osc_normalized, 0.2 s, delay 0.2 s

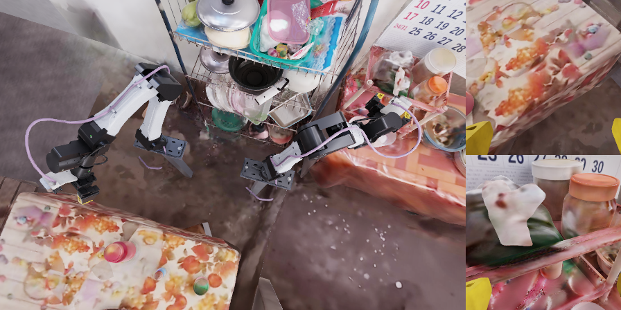R 340 -597 -24, 86 -45 -22, -46 -89 4, 91. L -259 381 13, -67 39 -64, 51 86 0, 93. Camera -212 -145 868, 23 7 -97, 27 -96 0

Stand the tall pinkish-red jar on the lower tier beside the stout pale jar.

[-0.153, 0.282, 0.150, -0.008, 0.002, -0.051, -0.94, 0.000, 0.000, 0.000, 0.000, 0.000, 0.000, -1.00]
